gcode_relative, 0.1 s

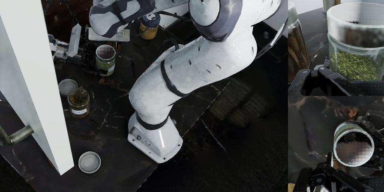R 320 -351 146, 0 0 -100, 60 80 0, 88. L 311 -361 35, -65 -70 -29, -73 68 0, 81. Camera -227 121 1004, 29 -44 -85, -67 -73 15

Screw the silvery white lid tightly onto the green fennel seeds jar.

T1 G91 G1 X0.6 Y-0.8 Z-6.9
T2 G91 G1 X0.0 Y0.0 Z0.0 A0.0 B0.0 C0.0 S40.9
